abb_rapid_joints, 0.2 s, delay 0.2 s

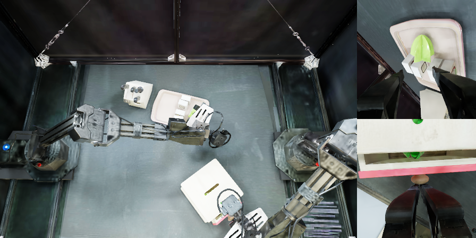R joints 49 12 20 -20 63 115, -240 -193 57, 25 17 -95, 59 -81 1, 0. L joints 0 44 -28 40 77 19, 147 -65 77, 64 -2 -77, -66 50 -56, 42. Camera -255 1 1016, 37 -1 -93, 0 -100 1
T_ROB_R: MoveAbsJ [49.5,12.4,20.2,-20.0,62.7,114.6], vmax, fine, tool0;
T_ROB_R: g_MoveTo 0.0;
T_ROB_L: MoveAbsJ [0.5,44.1,-28.2,40.3,76.8,19.3], vmax, fine, tool0;
T_ROB_L: g_MoveTo 41.8;

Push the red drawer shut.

T_ROB_R: MoveAbsJ [46.3,11.7,22.1,-21.1,61.6,112.6], vmax, fine, tool0;
T_ROB_L: g_MoveTo 42.9;
